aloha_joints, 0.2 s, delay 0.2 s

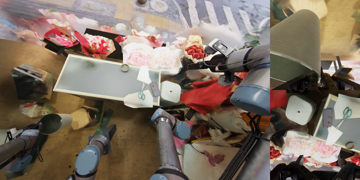R joints 45 -127 111 -94 -71 -41, 369 -367 410, 46 -1 -89, 0 100 -1, 87. L joints 156 -46 114 -164 -138 84, 289 784 -60, 71 -26 -66, 34 94 0, 7. Camera 205 46 773, 24 -16 -96, -22 -97 11
[2.720, -0.796, 1.993, -2.858, -2.409, 1.465, 0.09, 0.782, -2.213, 1.940, -1.644, -1.246, -0.723, 1.00]

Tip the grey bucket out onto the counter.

[2.667, -1.166, 2.089, -2.934, -2.322, 1.075, 0.00, 0.782, -2.213, 1.940, -1.644, -1.246, -0.723, 1.00]
